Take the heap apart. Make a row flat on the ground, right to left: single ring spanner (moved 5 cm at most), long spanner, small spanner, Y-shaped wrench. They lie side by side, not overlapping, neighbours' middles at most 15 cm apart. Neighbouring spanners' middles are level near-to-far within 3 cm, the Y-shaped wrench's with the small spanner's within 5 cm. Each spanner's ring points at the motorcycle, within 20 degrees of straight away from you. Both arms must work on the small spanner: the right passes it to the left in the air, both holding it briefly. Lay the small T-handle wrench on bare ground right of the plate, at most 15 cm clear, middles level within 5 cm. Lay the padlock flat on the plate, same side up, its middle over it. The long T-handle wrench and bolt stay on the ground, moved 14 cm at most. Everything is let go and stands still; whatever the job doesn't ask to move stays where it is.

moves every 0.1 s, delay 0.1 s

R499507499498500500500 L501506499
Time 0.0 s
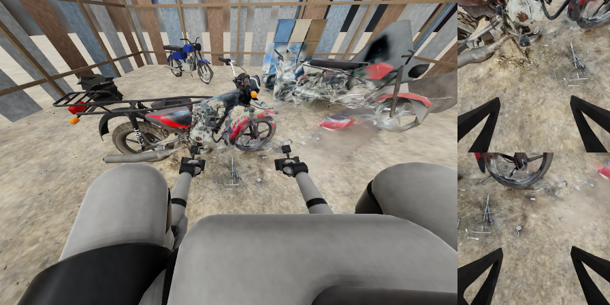C545 R589656385515566574597477500089e577602268 L447657385488567574598520498090e457602269

R498511500497500501500 L500512497499500500500
R496521499495500501500 L500521494498500499500
R493525502494499502500 L502526494
R490528503494498502500 L503531493498500498493
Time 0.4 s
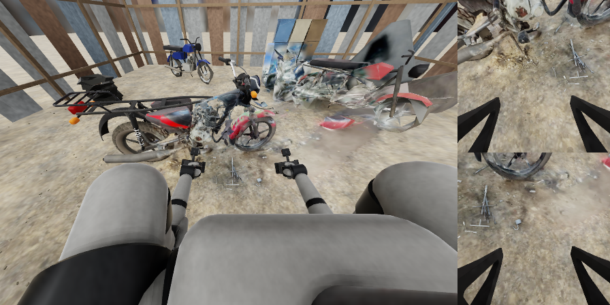C545 R590666382515572568598478502089e576601271 L447664383488568572598519498090e458602269

R491529503493499502500 L503533492498500498493
R492518504496499502500 L502521496
R491517505496499502500 L502519497499500499500
R493524505495499502500 L503523498
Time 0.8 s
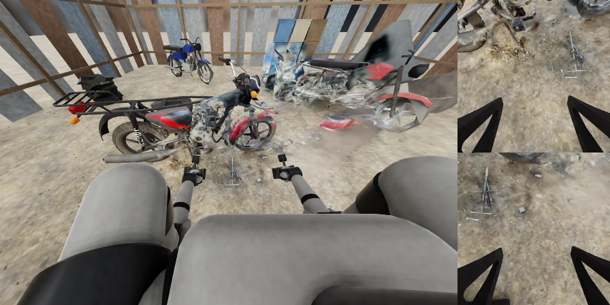C545 R589677380513578561598480505089e574599277 L448675380490571570599516499082e460603270

R492519504496499502500 L502521496499501500500
R492517506496499502500 L503522495498501499494
R493522507495499502500 L502526495498500499494
R490514508496499502500 L503520497
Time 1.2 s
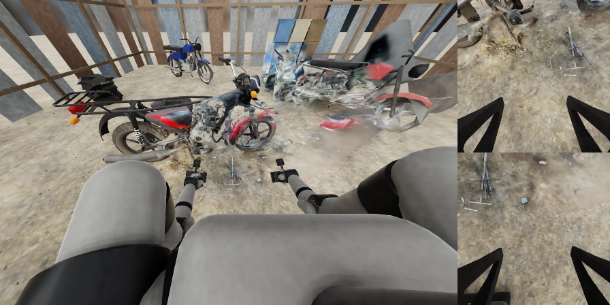C545 R590691377512585551598482507089e570593288 L448685378491573568599514499076e462603273

R485516510497499502500 L503524497499501499500
R489514508 L502518497
R489523501496499502500e483520506 L502527492498500499500e503528493
R490520502496499502500e487518506 L501520494
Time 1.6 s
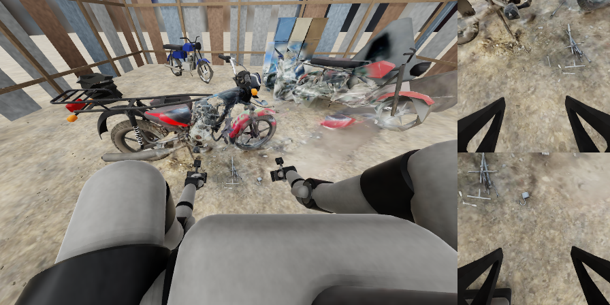C545 R584690376510587549598483510089e563588292 L446685373491573568599512499076e460604268

R490515503497500502500 L499518494
R489517504498499502500 L502523495498501499494
R493514506497499501500 L502520495498501499494
R492524499495499502500 L502525494
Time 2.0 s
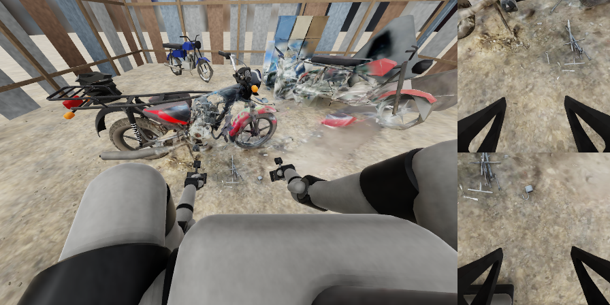C546 R580692374509589545598485510089e557590292 L443687371492574567599511499072e457608266

R494519503496500501500 L501519495
R495514504497500501500 L500520493498500500500
R493519502497499501500 L501526492497500499500
R493516504497499501500 L500520495
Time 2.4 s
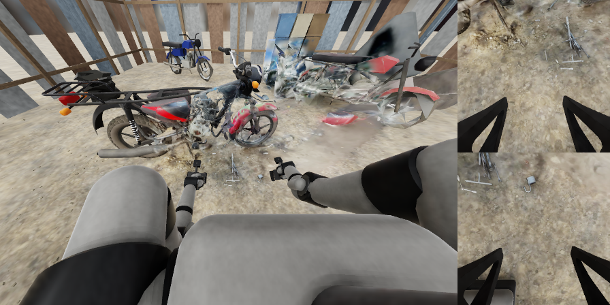C545 R585687376508592539599487511089e563585296 L450682373494575566600509499070e462605266

R492523500496498501500 L501525494498500499500
R494518504496499501500 L500520495
R496511507e495519505 L501519493
R495518503498499501500 L501525493498501500493
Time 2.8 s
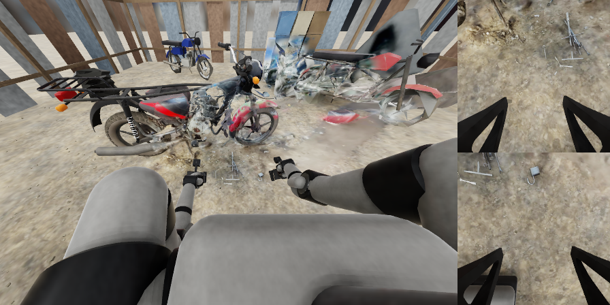C545 R585687375507594534599489512089e563583298 L451679373495576565600508499070e461606265

R493516504497500501500 L501520494498501500493
R492525498495500501500 L502526493498500499500
R494518505496500501500 L501521495
R494513506497499501500 L500520494
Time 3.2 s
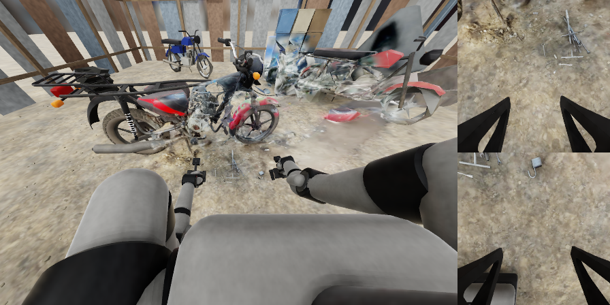C546 R582688373505596529599490514089e561584297 L449678369495576564600506500063e460608261

R494518503498498501500 L500524494498500500500
R494516504497499501500 L499520495
R494525498495499501500 L501526493498500499500
R496520502495500500500 L499519496
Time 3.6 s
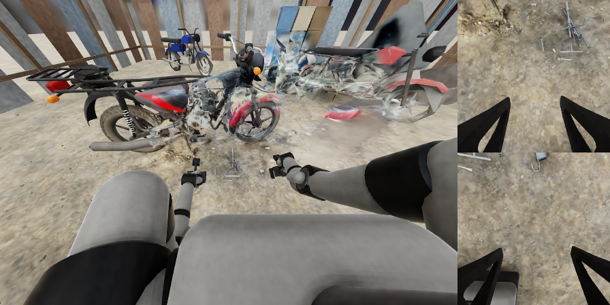C545 R582684374503597523599493515089e561581300 L451674369496577563600504500063e460608260

R495514505497500500500 L499519494
R494518505498499501500 L499525493498500500494
R494514508497499501500 L499521495499500500494
R494523500496499501500 L499527493498500500500
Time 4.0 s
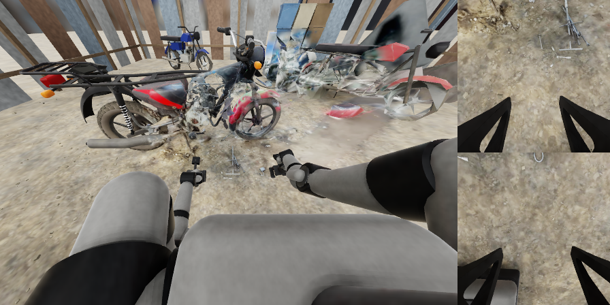C545 R583681374503598519599494514089e562579302 L453671370499579562600503498059e459607260

R495518504496500501500 L498520495
R494513506497500501500 L498519494
R494518505497499500500 L498523494499500500500
R494515507497499500500 L497522495
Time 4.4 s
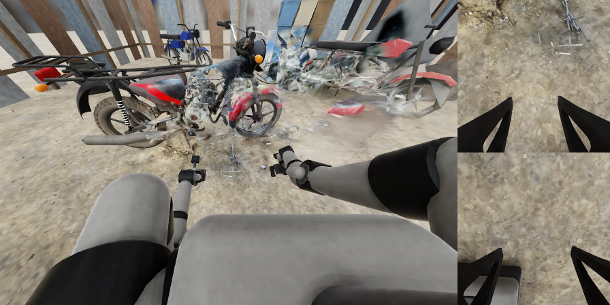C546 R578679373502599514599496516089e559579303 L450668366499579561600502500057e457609257

R492525499496499501500 L498529492497499500500
R494519504495499501500 L499521495
R495513506496500501500 L499517495
R494518505498499501500 L499522496499500500494
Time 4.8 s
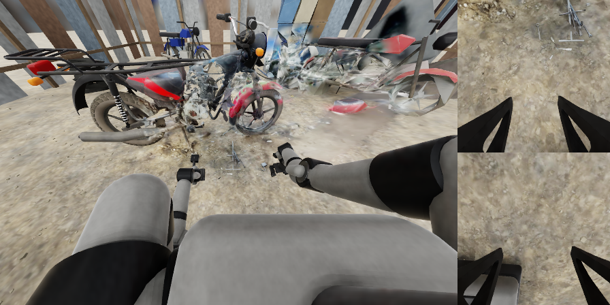C545 R578673374501600507598498517089e559574307 L451661367500581559600500500057e457606259

R494517507497499500500 L497522495499500500494
R493524501497499501500 L498529492498499500500
R494519501497500501500 L499521495
R495510506496500500500 L500515496
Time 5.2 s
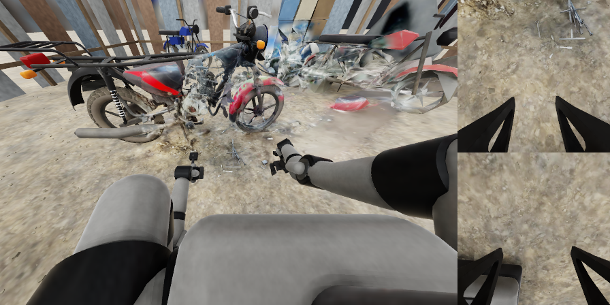C546 R581675368499600503599500516089e561577303 L455662362501581558600499499051e459611254

R497505508 L499510498
R495518507 L499522496
R493533501499500501500 L500534493499500501500
R493530499 L500529493
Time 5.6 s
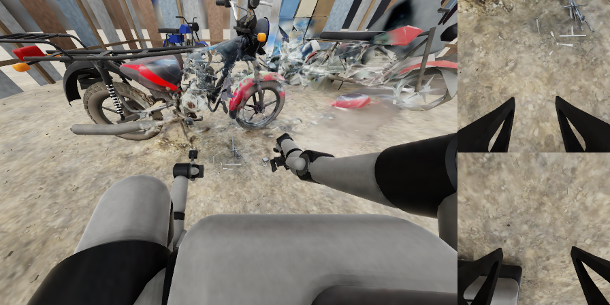C545 R579668372500600501599499517089e559572306 L454655363501581558600499500051e458609255

R493533498 L500531492499500501493
R493535501 L500534492500500501493
R493528502 L499530493
R494530501 L499531492
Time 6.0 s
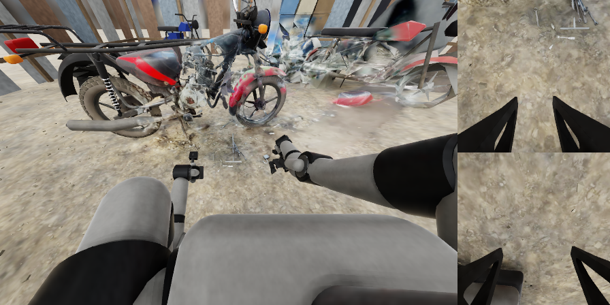C546 R578666367499600499598501518089e560570303 L455652356501582558600498500044e459606249

R495535501 L500533493
R495528501 L499528494
R494531500 L500532492499500501494
R494534501 L500533493500500501494
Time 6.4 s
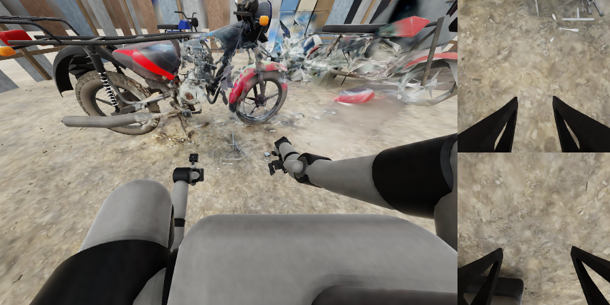C546 R576670367499600499599501516089e557574303 L454655356502582557600498499043e456609249

R494528502 L500527495
R494532500 L501530493e505529493
R494535501 L501533493e506530492
R494528502 L501529493
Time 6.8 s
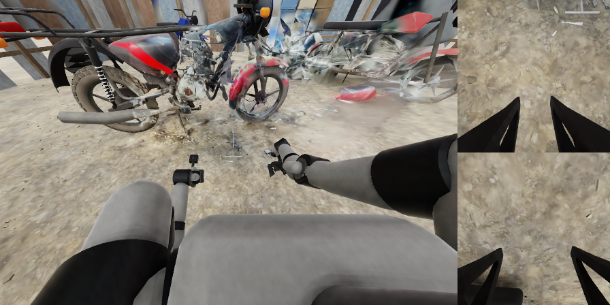C546 R576678369500600499599501517089e558580306 L455661356500581558600499500038e459615249

R493531501 L503532492499500500494
R493535501 L503533493500500501494
R494528502 L502528495
R494530501 L502529494
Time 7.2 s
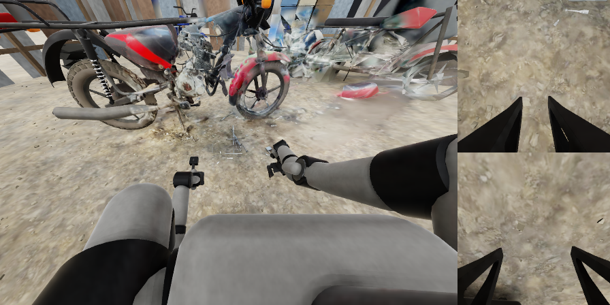C546 R575678365499600499598501517089e557579302 L456660350501582557600499500032e460613243

R494531501 L502530494
R493532501 L502532493500500501495
R493531500 L501532492499500501495
R493519509505500500500 L503522491498503502500
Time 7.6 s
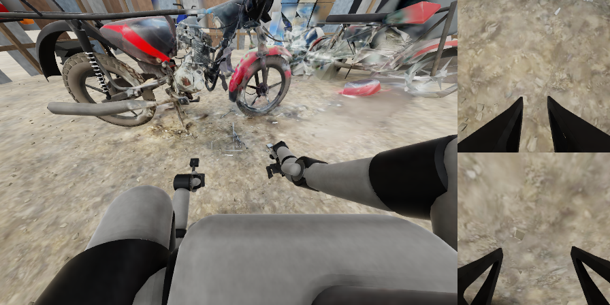C545 R571672368499600498598501518089e555573305 L455654351501582557600498501027e459605243

R493507520509500501500 L505515487496506503500
R490496528514499502500 L509513479493510503500
R489492530517500503500 L510514473491512503500
R484490505511499503500 L512515472490513503500
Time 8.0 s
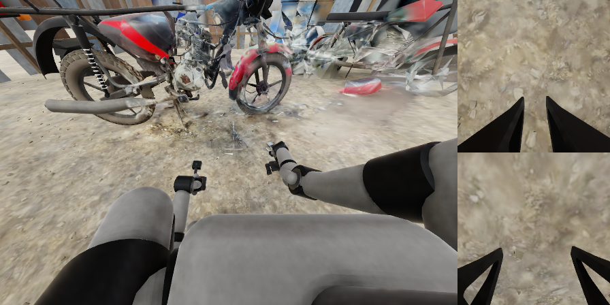C545 R573671376499599513598499517089e555581300 L460657346505585553600500492027e457607242

R485497489503498503500 L507510482494508502500
R487491480503498502500 L506509483495508502500
R493487483504499501500 L507508484495508502500
R492486477503498500500 L508512479493510503500
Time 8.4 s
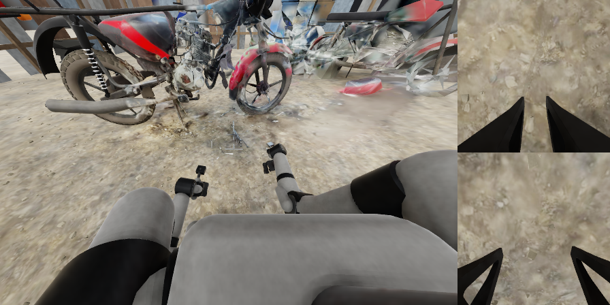C545 R566665373494597524598501522089e553595285 L464660338509590544598501478027e450605239

R492487470501498500500 L508512478492510503500
R492484469502498500500 L508511477492511503500
R493483470502498500500 L507510479493510502500e478490503
R493483469502498500500 L506508482494509503500
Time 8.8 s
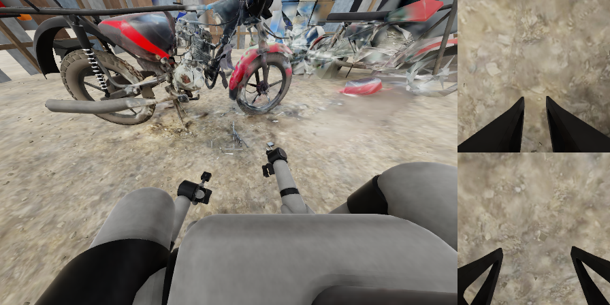C545 R562659363493596525597501525089e557602273 L468664330512593534594500466027e445602239

R492483470502498500500 L504509483494509504500
R492483470502497500500 L502509485495507503500
R491482471502497500500 L500508487496506503500
R491482472502498501500 L501507488496505502500
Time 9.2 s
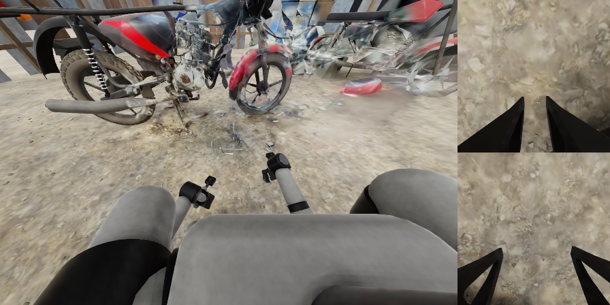C545 R559650350492596528595499530089e564606261 L471666324514596526590499456027e439599240

R488484473502498502500 L500506492497503502500
R486486477502498503500 L496504497e491495505
R491488482e471507476 L497503498e491495506
R496494490e465506482 L496502499e494497503
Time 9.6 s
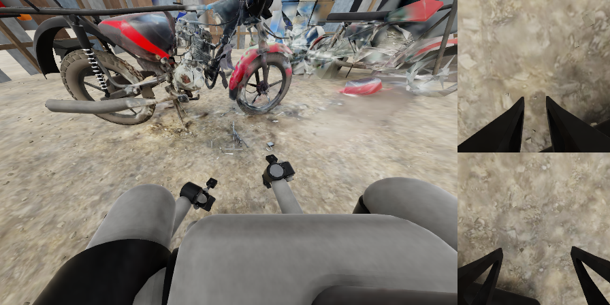C545 R555645342491595530594499533089e561608253 L472667322514596523589498454027e437598241

R493500496500501503500e478503493 L497502501e498499501
R497499501e503501502 L498503500
R501498503 L498502500
R499497503 L498503500
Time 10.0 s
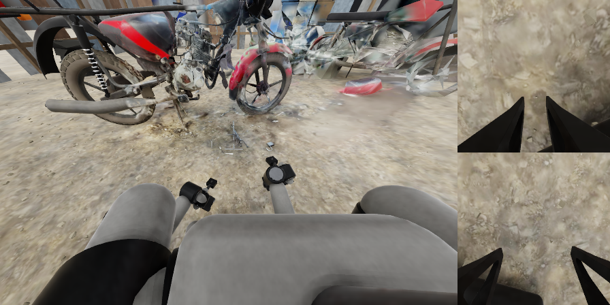C545 R554645339490595529594500533089e551609248 L472667322513596523589499454027e436597242

R499497503 L498502500
R499498503 L498502500
R499498503 L498502500
R499498503 L498502500
R500498503 L498502500
R500497503 L499502500
R499497503 L500502500
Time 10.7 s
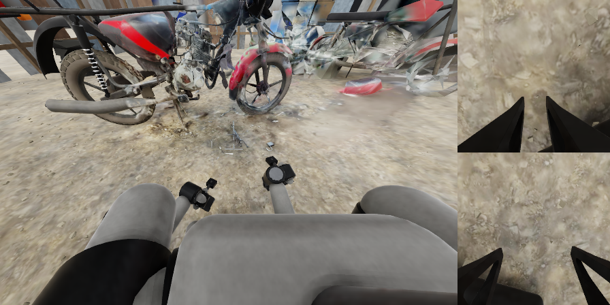C545 R554645339490595529594500533089e551609248 L471667322513596523589500454027e436597242

R499498503 L500502500
R499498503
R499498503
R500498503
R499498503
R500498503
R500498503
R500498502
R499498502
R500498502
R500498503
R500498503
R500498502
R500499502
R500499502
R500498502 B505500499
R500498502 B510501498
R500498503 B515501498
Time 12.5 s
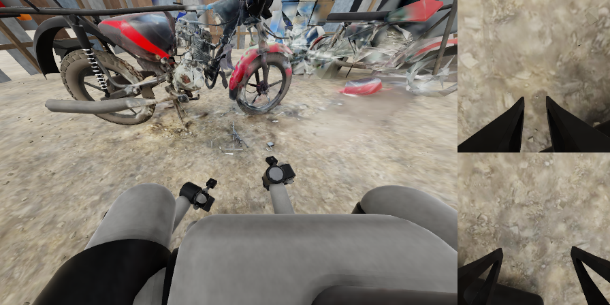C545 R554645340490595529594500533089e551609249 L471667322512596523588500453027e436597243

R500498503 B518501497
R500499502 B519502497
R500499502 B519502497
R500498502 B519502497
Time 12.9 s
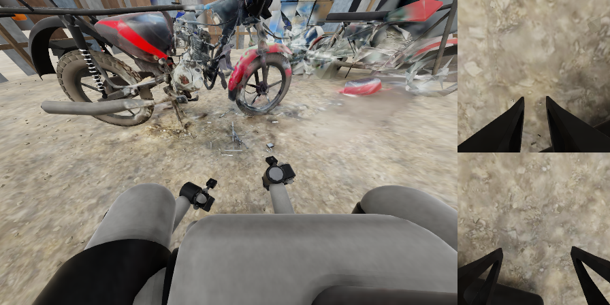C546 R555644337490595529594500533089e552608246 L473666320512596523588500453027e437596240

R500498502 B519502497
R500498502 B519502496
R500498502 B519502496
R500498503 B519503497
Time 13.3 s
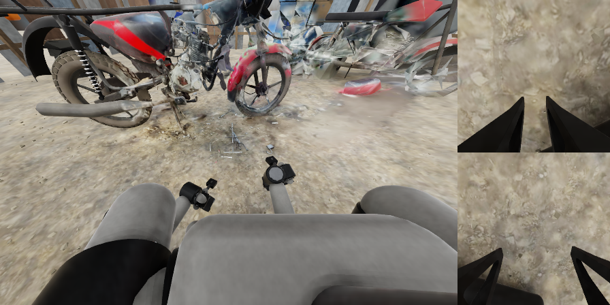C545 R556647342490595529594500533089e553611251 L473670325512596523589500454027e438599245

R500498503 B519503497
R500498502 B519503497
R500499502 B519502497
R500498502 B519502496
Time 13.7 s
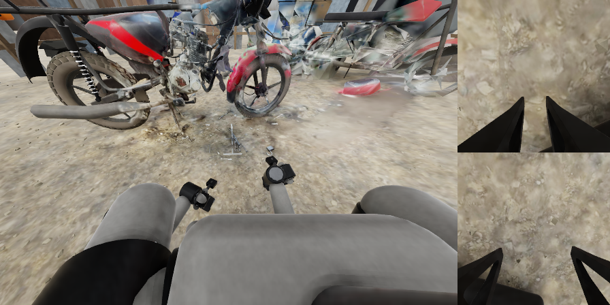C546 R554647338490595529594500533089e551612247 L471670321512596523588500453027e436600241

R500498502 B519502496
R500498502 B519502497
R500498503 B519503497
R500498503 B519503497
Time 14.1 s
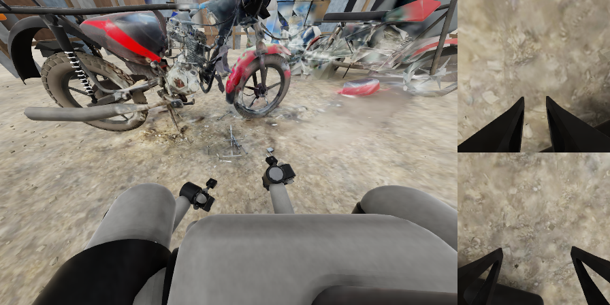C546 R551650333490595529594500533089e548615242 L468673316512596523588500453027e433603236

R500498502 B519503497
R500499502 B519502497
R500499502 B520502496
R500498503 B520502496
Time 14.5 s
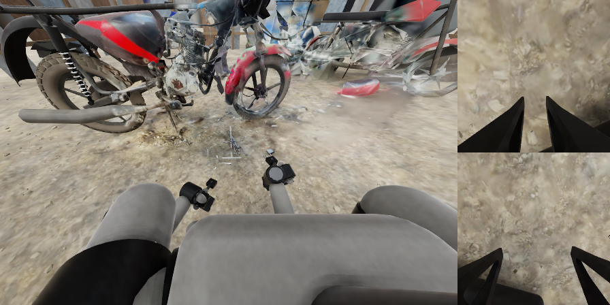C546 R557650337490595529595500532089e553614246 L474672320513596523588500453027e438602241

R500498503 B519502497
R500498502 B519503497
R500499502 B519503497
R500499502 B519503496
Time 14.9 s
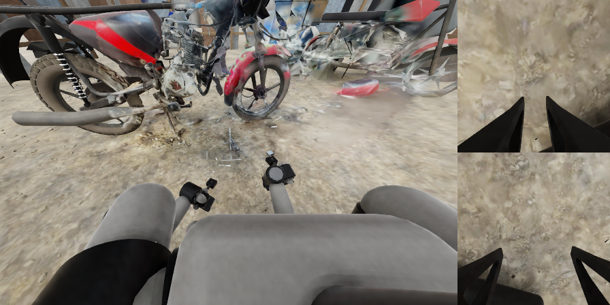C546 R554648338490595529594500533089e551612247 L471671321512596523589500453027e436600241

R500498502 B519502496
R500498502 B519502497
R500498503 B519502497
R500498503 B519502497
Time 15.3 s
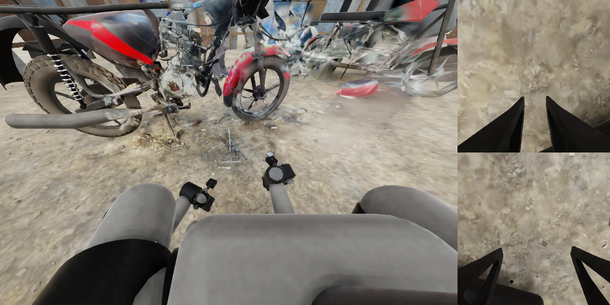C545 R552647338490595529595500533089e549611247 L469669321513596523588500453027e434599241

R500498502 B519502497
R500499502 B519502496
R500499502 B519503496
R500498502 B519503497
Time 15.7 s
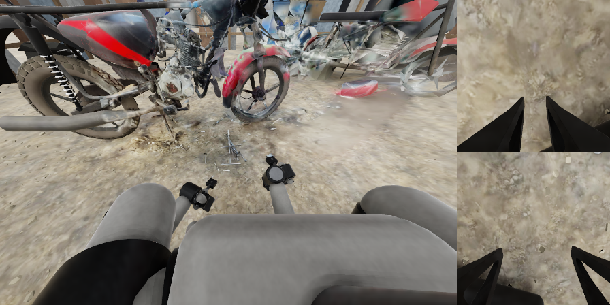C547 R557651335490595529595500532089e553616244 L474674319513596523588500452027e438604240

R500498502 B519503497
R500498502 B519502497
R500498503 B519502497
R500498503 B519502497
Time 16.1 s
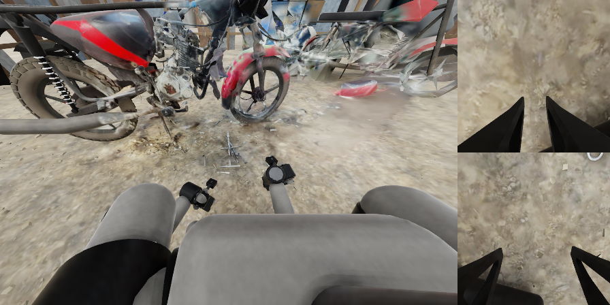C545 R553647343489595529594500534089e551611251 L470670325512596523589500454027e435599245

R500498502 B519502497
R500499502 B519502496
R500499502 B519502496
R500498502 B519503497
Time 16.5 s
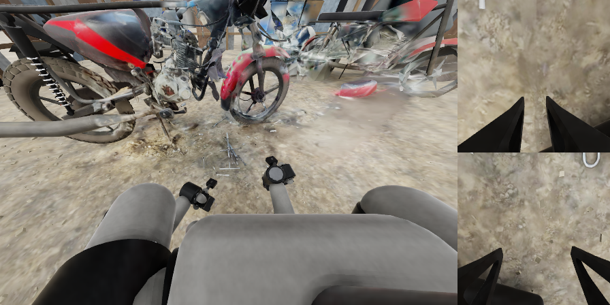C546 R553644336490595529594500533089e551608245 L471667319512596523589500454027e435596239

R500498502 B519503497
R500498503 B519503497
R500498503 B519502496
R500498502 B519502496
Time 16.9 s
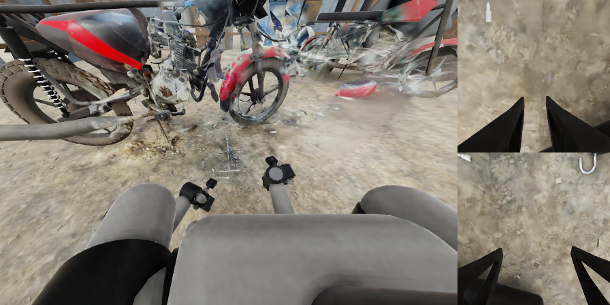C546 R553645340490595529594500533089e550610249 L470668323512596523589500454027e435598243

R500499502 B519502497
R500498502 B519502497
R500498503 B519502497
R500498503 B519502497
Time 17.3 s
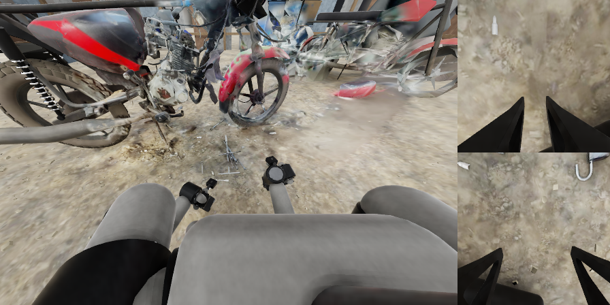C547 R555648340489595529594500534089e554612248 L473671321512596523589500455027e439600241

R500498502 B519502497
R500499502 B519502496
R500499502 B519502497
R500498502 B519502497
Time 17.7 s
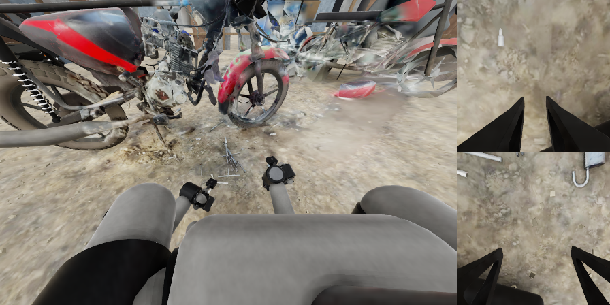C546 R553649340490595529595500532089e549613249 L470671324513596523588500453027e434601244

R500498502 B519502496
R500498502 B519502496
R500498503 B519502497
R500498503 B519502497
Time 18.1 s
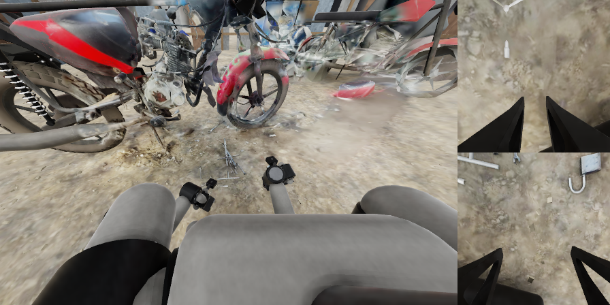C546 R558651341490595529595500533089e555616250 L475674324512596523588500453027e440604244

R500499502 B519502497
B519502497
B520502496
B520502496
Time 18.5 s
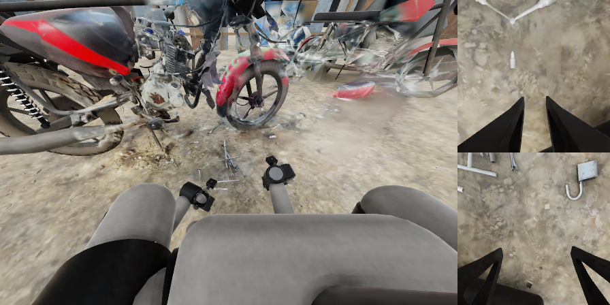C546 R554648339489595529594500533089e552612248 L471670321512596523589500454027e436600241

R500499502 B519501497
B519501497
B519501497
B519501497
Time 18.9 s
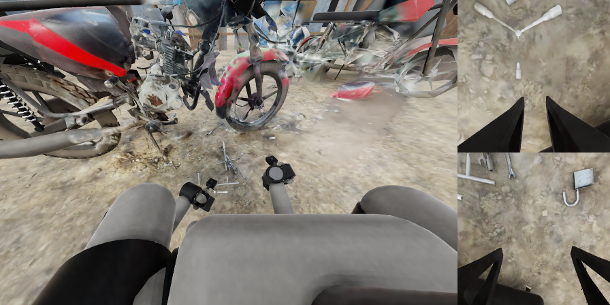C546 R556647339489595530594500533089e553612248 L473670322512596523588500453027e438600242

B519501497
B519501497
B519501496
B519501496
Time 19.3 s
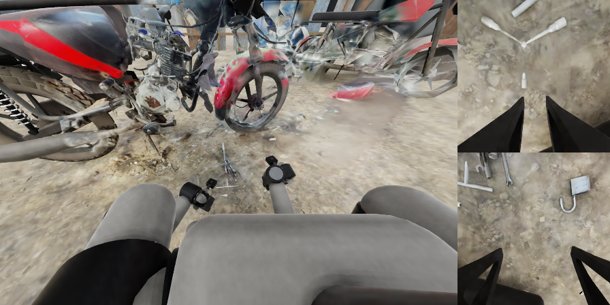C546 R551646340489595530594500533089e549610248 L469669322512596523589500454027e434598242

B520501497
B520501497
B520501497
B519500496
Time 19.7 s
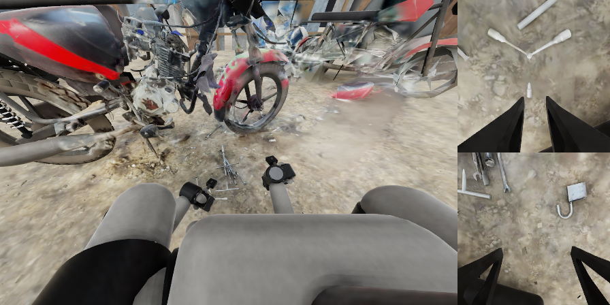C545 R555644339490595530595500532089e551609247 L472667322513596523588500453027e436597242

B519500496
B519500497
B519501497
B519501497
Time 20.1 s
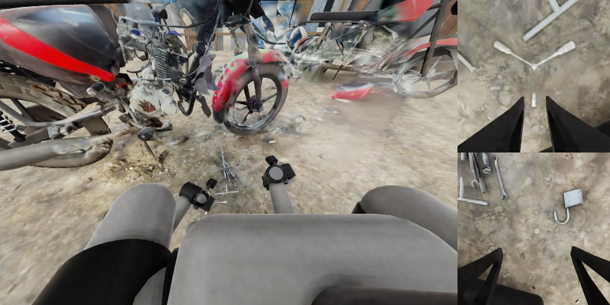C546 R554642340490595530595500533089e550607248 L471665322512596523588500453027e435595242

B519501497
B514500497
B509500498
hold
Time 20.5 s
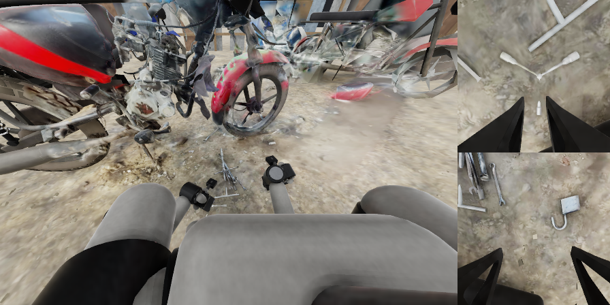C546 R555647338489595530594500533089e552612246 L472670320512596523589500454027e438600240

hold
hold
hold
R498504499499497500500
R496507498499493499500
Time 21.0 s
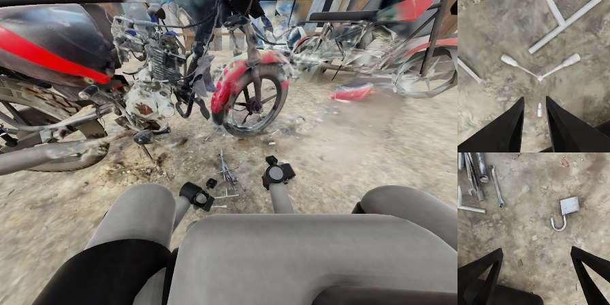C546 R554647338489595529594500535089e553612246 L472670320512596523589500454027e438600240

R492511496498488497500e498502492
R491514493497484496500e497502490
R487518491496483497492
R487518491496482496492
